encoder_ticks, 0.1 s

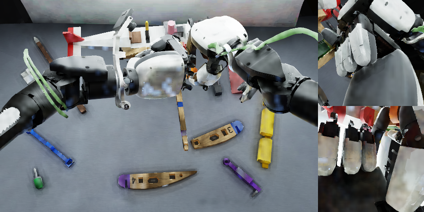R joints -23 -83 88 80 16 -126, 560 -19 110, -7 70 -71, -99 -15 -5, 15, tips 39 93 68, 40 53 73, 25 72 4, 40 72 -9, 54 69 -26. L joints 28 -83 99 -102 47 -111, 585 45 130, 50 -11 -86, -16 -99 3, 20, tips 31 -91 68, 31 -48 68, 17 -69 6, 31 -69 -8, 46 -70 -20. Camera 169 52 745, 44 0 -90, 0 -100 0
1782,1102,3048,2959,2232,614,15,39,93,68,40,53,73,25,72,4,40,72,-9,54,69,-26,2363,1103,3170,883,2578,781,20,31,-91,68,31,-48,68,17,-69,6,31,-69,-8,46,-70,-20

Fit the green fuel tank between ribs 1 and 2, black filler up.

1779,1107,3045,2950,2228,625,23,39,92,68,40,53,73,25,72,4,40,72,-9,54,69,-26,2364,1105,3174,883,2584,781,27,31,-92,68,31,-48,68,17,-69,6,31,-69,-8,46,-70,-20
